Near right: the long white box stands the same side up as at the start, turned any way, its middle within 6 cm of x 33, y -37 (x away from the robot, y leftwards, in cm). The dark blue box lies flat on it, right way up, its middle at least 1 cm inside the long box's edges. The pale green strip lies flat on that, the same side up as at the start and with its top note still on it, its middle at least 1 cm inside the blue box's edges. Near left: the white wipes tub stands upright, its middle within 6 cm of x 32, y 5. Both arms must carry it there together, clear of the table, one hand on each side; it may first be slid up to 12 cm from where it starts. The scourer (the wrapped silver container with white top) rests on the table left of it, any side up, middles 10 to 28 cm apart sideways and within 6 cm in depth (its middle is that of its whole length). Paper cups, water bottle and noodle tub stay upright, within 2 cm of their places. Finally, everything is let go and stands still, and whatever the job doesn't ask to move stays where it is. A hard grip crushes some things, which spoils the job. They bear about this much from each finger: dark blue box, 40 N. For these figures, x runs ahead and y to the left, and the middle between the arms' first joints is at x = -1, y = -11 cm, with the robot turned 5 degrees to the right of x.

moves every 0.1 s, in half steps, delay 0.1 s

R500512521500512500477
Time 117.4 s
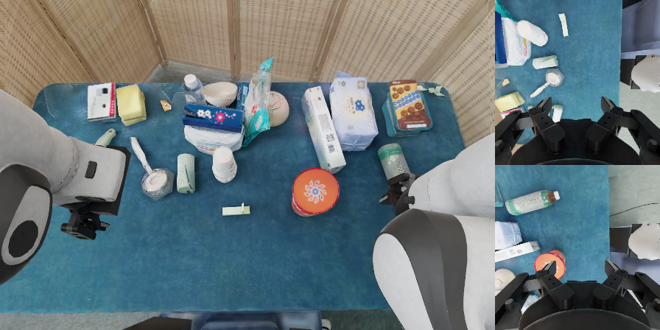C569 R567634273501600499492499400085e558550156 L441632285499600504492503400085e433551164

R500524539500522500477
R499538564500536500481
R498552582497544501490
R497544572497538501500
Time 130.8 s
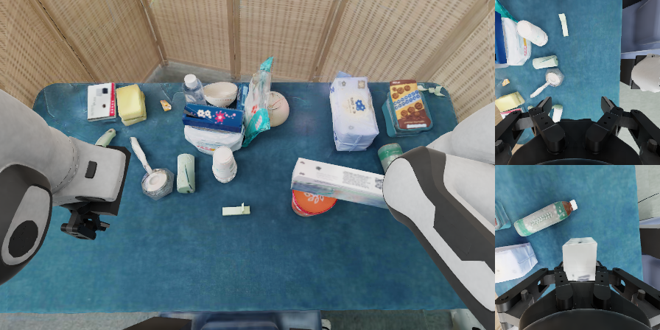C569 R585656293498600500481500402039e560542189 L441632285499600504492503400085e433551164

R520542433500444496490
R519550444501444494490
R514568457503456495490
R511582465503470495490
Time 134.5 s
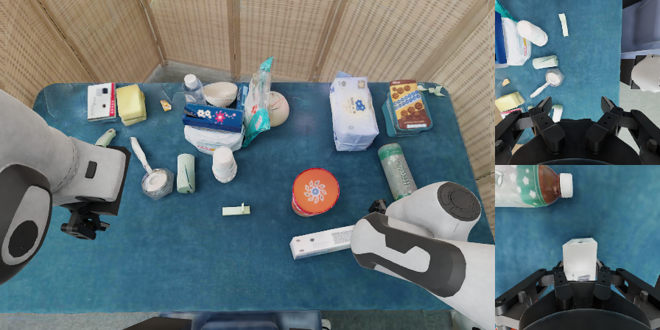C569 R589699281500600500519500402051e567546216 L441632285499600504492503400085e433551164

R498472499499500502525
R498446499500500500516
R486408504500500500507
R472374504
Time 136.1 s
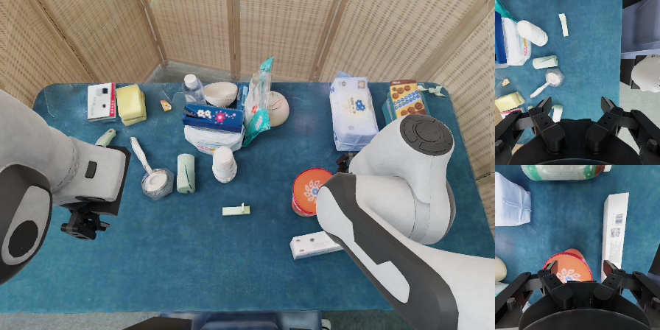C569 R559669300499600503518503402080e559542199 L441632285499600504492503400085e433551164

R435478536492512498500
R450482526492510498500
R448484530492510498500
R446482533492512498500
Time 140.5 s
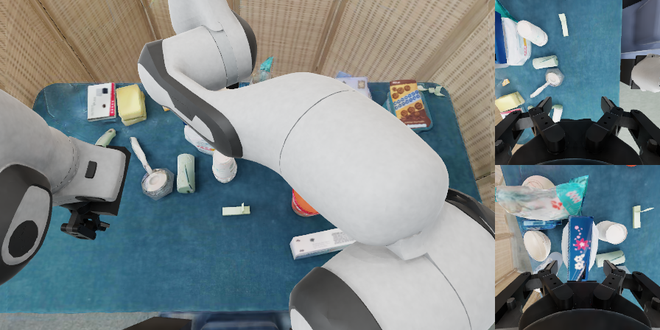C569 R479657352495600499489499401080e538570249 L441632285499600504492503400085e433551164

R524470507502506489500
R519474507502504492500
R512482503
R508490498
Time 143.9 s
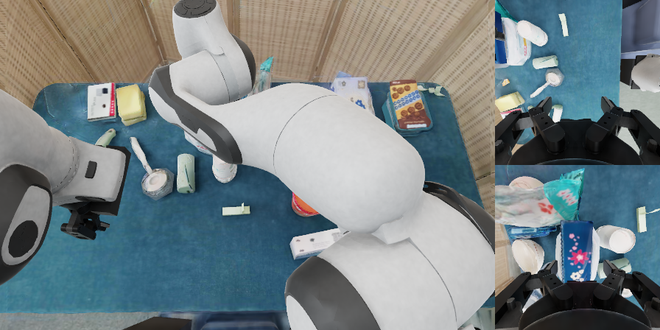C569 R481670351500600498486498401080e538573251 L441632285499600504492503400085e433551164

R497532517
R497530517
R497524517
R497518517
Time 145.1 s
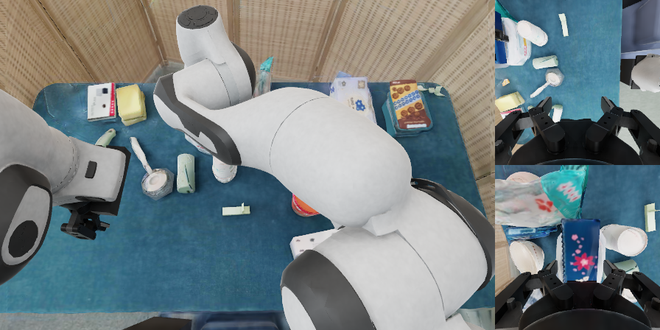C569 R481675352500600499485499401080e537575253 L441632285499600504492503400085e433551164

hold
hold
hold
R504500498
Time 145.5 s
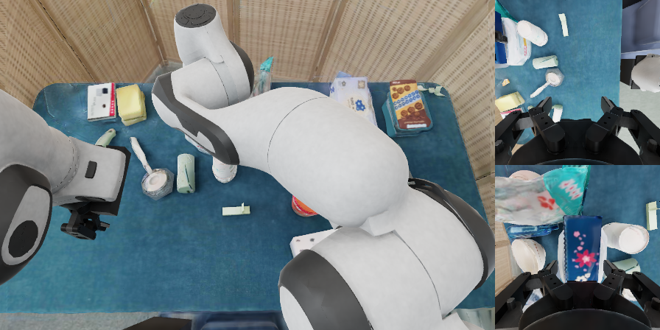C569 R481675353499600500485500401080e537576253 L441632285499600504492503400085e433551164

R502500497
R502500497
R502498497
R502498497
R502498497
R502498497
R502498497500500500460
R501498498500500500460
R501498498500500500460
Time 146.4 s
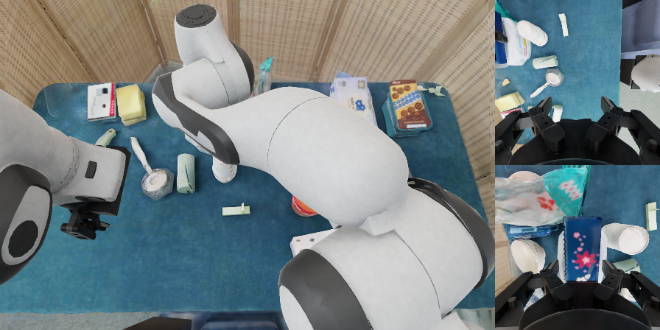C569 R481675353500600499485499401067e537576253 L441632285499600504492503400085e433551164

R501498498500500500460
R501498498500500500460
R501498498500500500460
R501498498500500500460
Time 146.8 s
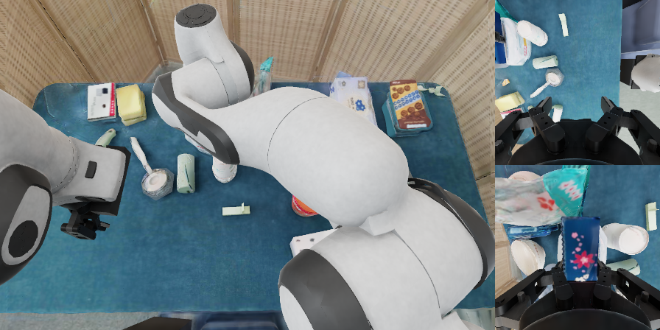C569 R481675353500600499485499401049e537576253 L441632285499600504492503400085e433551164

R501498498500500500460
R501476498
R502454497
R520426477500498500490
R540406459502494501490
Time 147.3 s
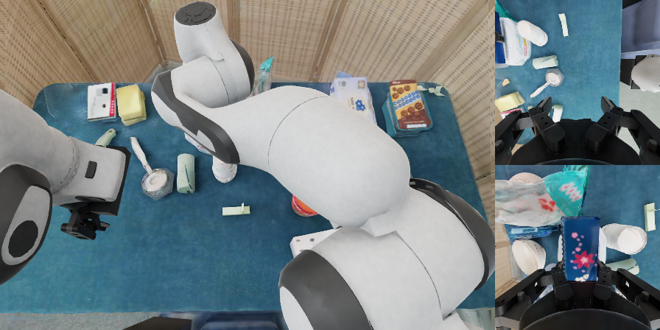C569 R481672353500600499485499401049e537573251 L441632285499600504492503400085e433551164

R560420438500490500490
R573446418499484502490
R579472405496482502490
R577490399498482503490
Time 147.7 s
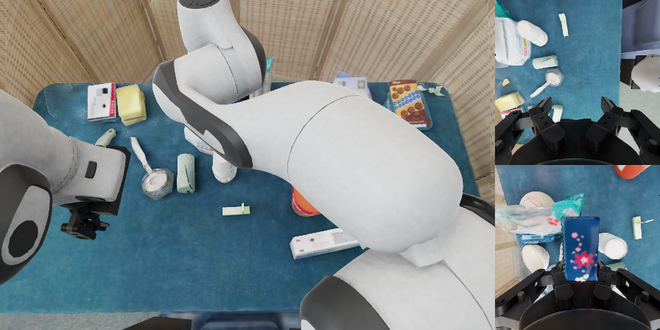C569 R488662348502600500488500401049e541566246 L441632285499600504492503400085e433551164

R575496400500482507490
R571496402502482508490
R571494402502482508490
R571492402502482508490
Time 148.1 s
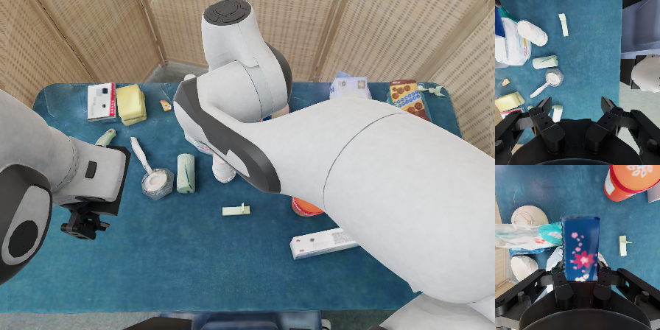C569 R501661336504600498496498400049e546556235 L441632285499600504492503400085e433551164

R570490404502482508490
R570490404504482509490
R572492405504482509490
R572492405505484507490
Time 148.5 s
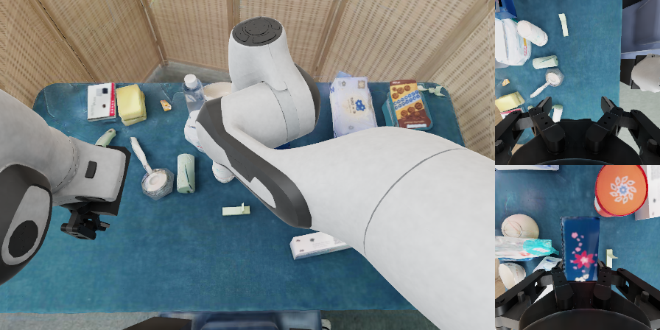C569 R510660326503600498502497400049e550550226 L441632285499600504492503400085e433551164

R572494408505484507490
R574496409505484507490
R573498411505484507490
R576500413505484507490
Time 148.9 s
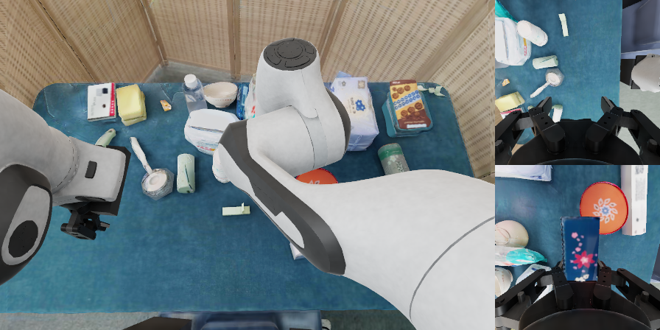C569 R521659314503600497510496401049e553545213 L441632285499600504492503400085e433551164

R578504414507484508490
R579506416507484508490
R579510416508488507490
R578514418508492507490
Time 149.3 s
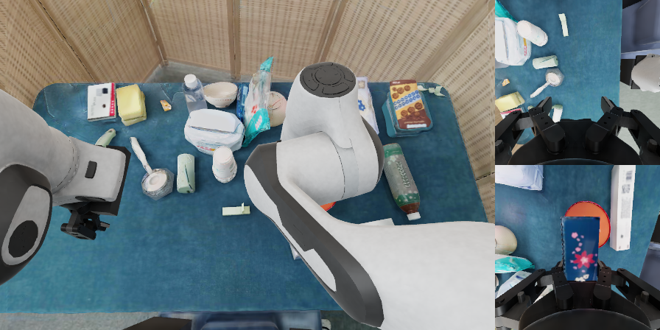C569 R531659305503600496516496401049e555543204 L441632285499600504492503400085e433551164

R577516420508494507490
R578522423508496507490
R578524425508498507490
R577526427508498507490
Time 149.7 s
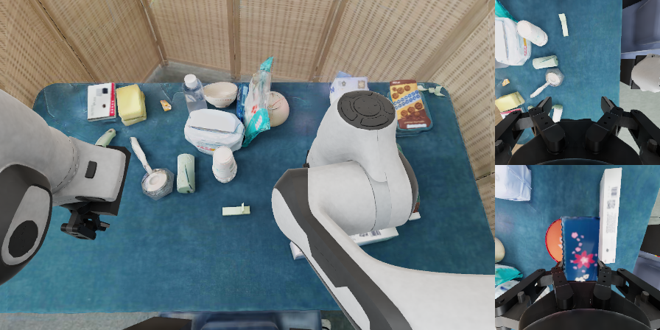C569 R544662294503600496518496402049e558542193 L441632285499600504492503400085e433551164

R577528427508498507490
R576530429508498507490
R576532429509498505490
R573540434509496505490
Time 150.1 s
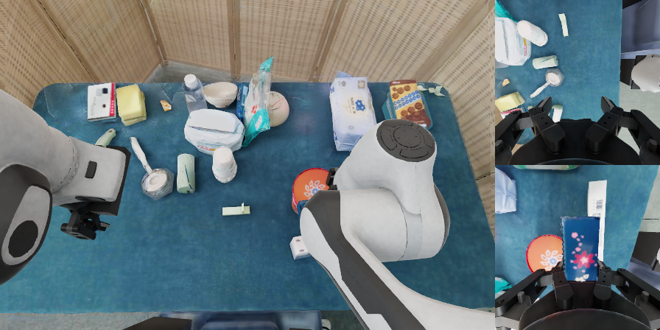C569 R556665286501600496517496402049e559542186 L441632285499600504492503400085e433551164

R565544441510496503490
R556544447508496502490
R547540456509496501490
R534530466507496500490
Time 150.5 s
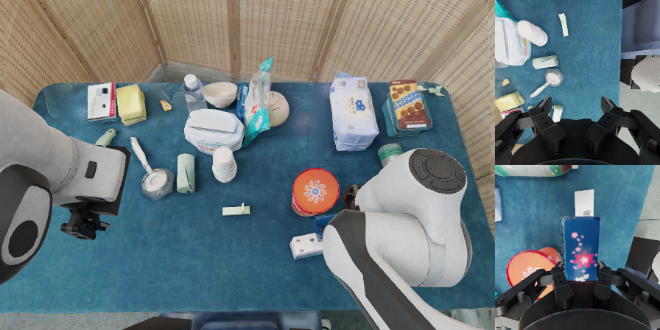C569 R563670280500600496517497402049e560542183 L441632285499600504492503400085e433551164

R523528476507496500490
R515528483507494500490
R512530488506494501490
R511532490506496501490
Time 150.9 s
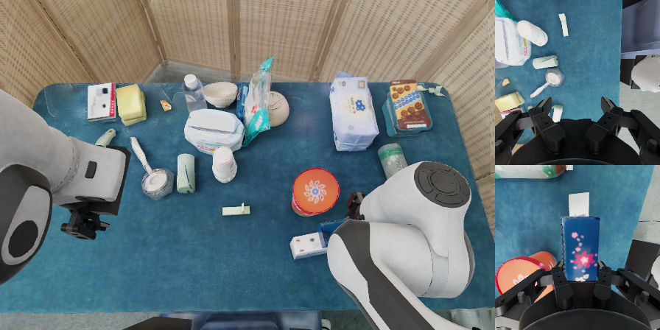C569 R566673277500600497517497402049e560542183 L441632285499600504492503400085e433551164

R512534491506496501490
R511536493506496501490
R511536490504496500490
R511534490
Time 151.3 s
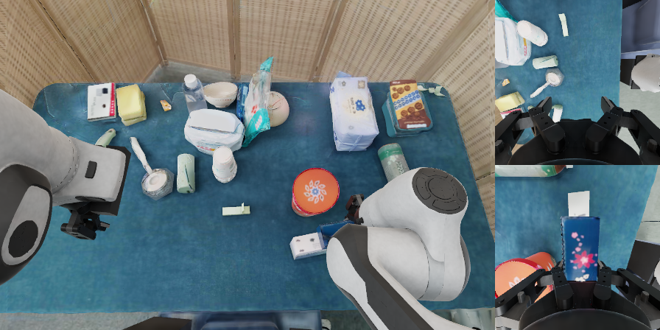C569 R566676277500600498518498402049e560542185 L441632285499600504492503400085e433551164

R510528492
R511522493
R510516494
R510514494
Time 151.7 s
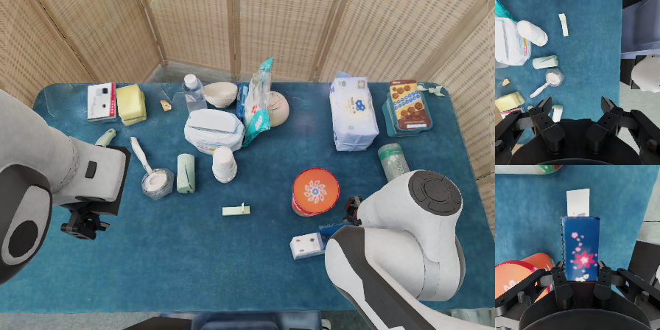C569 R566678276500600498518498402049e560542187 L441632285499600504492503400085e433551164

R510512494504496500490
R510512494
R510512492
R507508492
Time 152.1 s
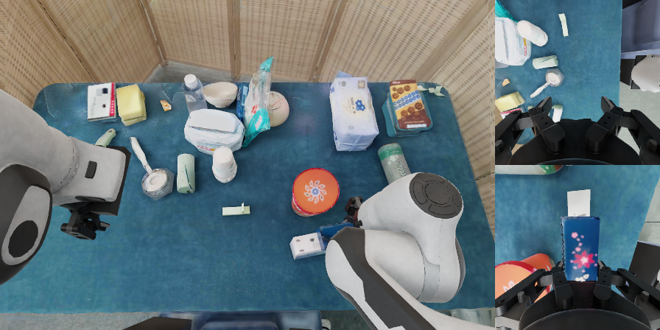C569 R567679276500600499519499402049e560542187 L441632285499600504492503400085e433551164

R503504495
hold
hold
hold
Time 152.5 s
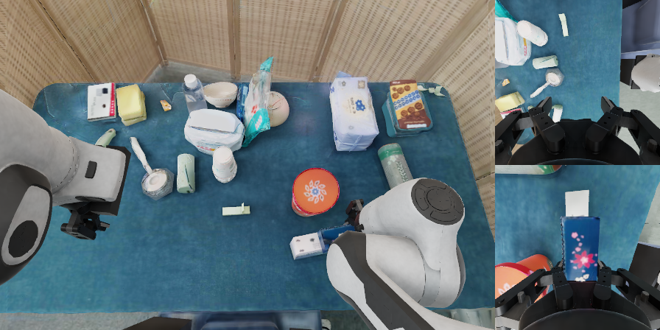C569 R567680275500600500519500402049e560542187 L441632285499600504492503400085e433551164

hold
R498508503
R500518504
R500526504
R499526502
R499526502
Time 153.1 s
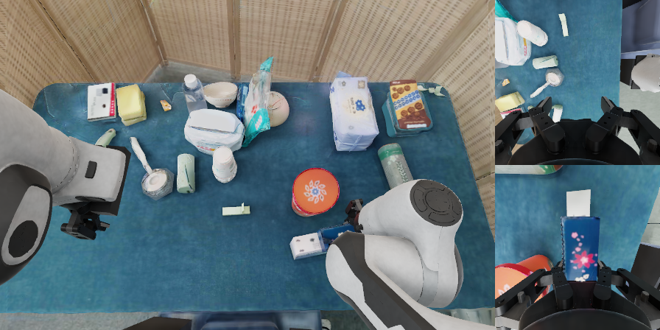C569 R567682276500600500519500402049e560542189 L441632285499600504492503400085e433551164

R499524502
R499524502
R499526502
R499522502
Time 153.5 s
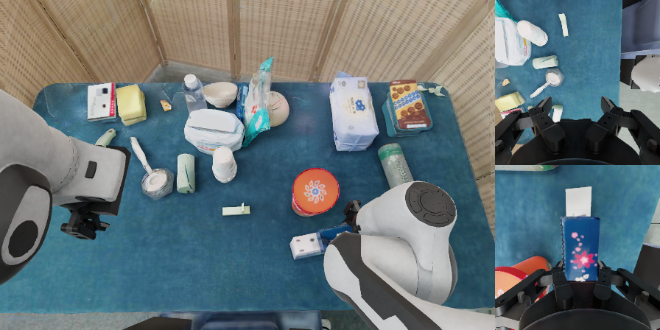C569 R567685276500600500519500402049e561542192 L441632285499600504492503400085e433551164

R499516502
R499510502
R499506502
R499504502
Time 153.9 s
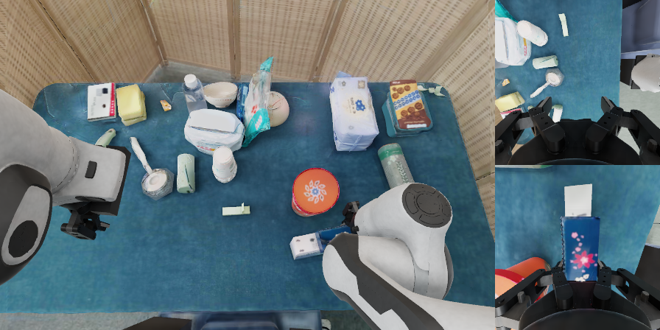C569 R567687276500600500519500402049e561542195 L441632285499600504492503400085e433551164

hold
hold
hold
hold
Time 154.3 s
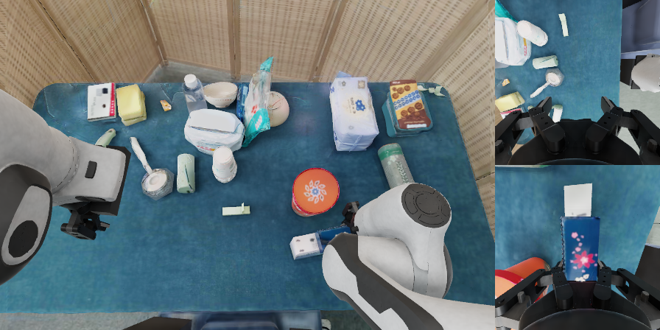C569 R567687276500600500519500402049e561542195 L441632285499600504492503400085e433551164

hold
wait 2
R498498503502500501522
R498498503502500501522
R497498501500500500522
